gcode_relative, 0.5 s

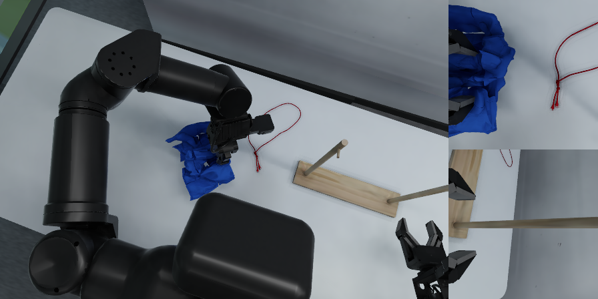R 308 -458 158, 90 23 -37, 23 -97 -4, 70. L 331 123 138, -10 14 -98, -81 -59 0, 55. Camera 105 26 1122, 23 8 -97, 32 -95 0

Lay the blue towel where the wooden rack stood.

T2 G91 G1 X6.3 Y90.7 Z32.0 A0.0 B-0.1 C-0.1 S14.7
